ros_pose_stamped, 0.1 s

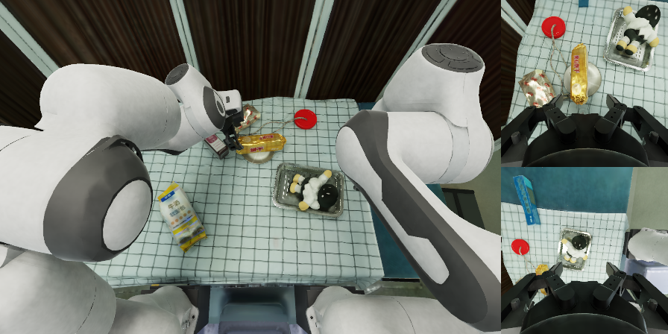R 326 -247 312, -2 0 -100, -100 -2 2, 85. L 538 42 125, 4 -40 -91, -99 -11 0, 85. Camera 80 0 865, 42 0 -91, 0 -100 -1
right_pose: {position: {x: 0.3265, y: -0.2473, z: 0.3121}, orientation: {x: 0.714, y: -0.700, z: -0.007, w: 0.007}}
right_gripper: {position: 0.0849}
left_pose: {position: {x: 0.5378, y: 0.0425, z: 0.1250}, orientation: {x: 0.729, y: -0.652, z: 0.154, w: 0.138}}
left_gripper: {position: 0.0849}

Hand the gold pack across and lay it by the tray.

left_pose: {position: {x: 0.5465, y: 0.0345, z: 0.1140}, orientation: {x: 0.727, y: -0.652, z: 0.160, w: 0.141}}
